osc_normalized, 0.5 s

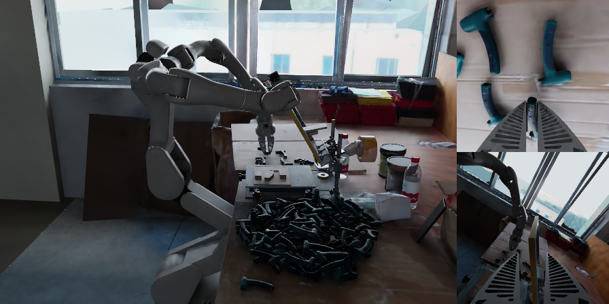R 245 -66 418, 2 97 -26, 87 11 48, 49. L 180 483 0, 9 21 -97, -99 -10 -11, 18. Base. Camera 200 -1748 809, -10 93 -34, 99 10 0

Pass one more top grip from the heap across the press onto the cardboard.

[0.000, 0.015, 0.003, -0.007, -0.002, 0.003, 0.16, -0.005, 0.017, -0.017, 0.004, 0.004, 0.004, 0.95, 0.000, 0.000, 0.000]
